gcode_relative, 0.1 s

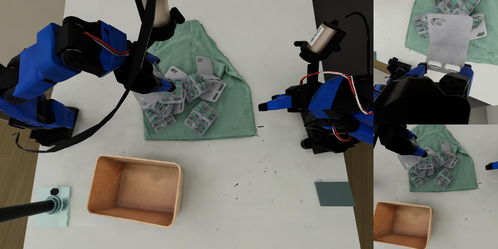R 51 -184 72, 23 52 -82, 35 -83 -43, 114. L 53 28 168, 9 -53 -85, 87 46 -19, 54. Camera -108 -38 498, 23 7 -97, 3 -100 -7

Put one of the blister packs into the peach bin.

T2 G91 G1 X-19.2 Y3.8 Z6.0 A-0.4 B-3.9 C-10.1 S49.0
